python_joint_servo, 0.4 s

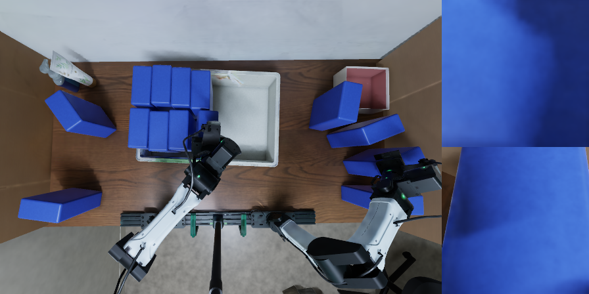R joints -54 95 72 -18 9 7, 254 -654 211, 31 -70 -64, -92 -40 0, 92. L joints -44 99 87 -50 -32 -30, 367 35 215, 65 13 -75, 0 -98 -18, 68. Camera 289 -12 867, 6 0 -100, -1 -100 0
right.servo_j([-0.948, 1.654, 1.263, -0.311, 0.150, 0.130])
right.gripper.move(0.092)
left.servo_j([-0.763, 1.725, 1.511, -0.869, -0.562, -0.528])
left.gripper.move(0.068)

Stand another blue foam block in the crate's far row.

right.servo_j([-0.949, 1.662, 1.223, -0.291, 0.149, 0.142])
right.gripper.move(0.056)
left.servo_j([-0.761, 1.736, 1.488, -0.862, -0.547, -0.521])
left.gripper.move(0.056)
